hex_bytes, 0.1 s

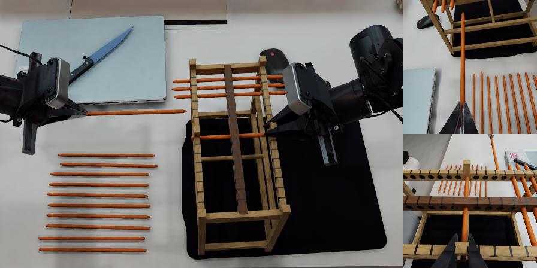R 115 629 367, -86 51 -7, -7 1 100, 12. L -202 656 412, 78 61 14, 5 15 -99, 5. Camera 830, 0 87 49, 100 -1 0

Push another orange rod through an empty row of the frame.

800800800800800800FFF8057F87FC800800800FFF
